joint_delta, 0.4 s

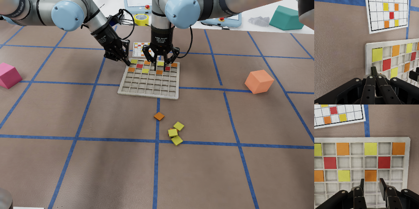R joints 110 -50 81 -123 -90 24, 625 -5 36, 0 0 -100, -7 -100 0, 32. L joints -87 -130 -89 -54 58 8, 670 129 20, -4 -54 -84, -7 -83 55, 0. Camera 14 7 500, 67 -1 -75, 3 -100 3

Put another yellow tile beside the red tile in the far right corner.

R532376667506484485501 L500499500498502500501
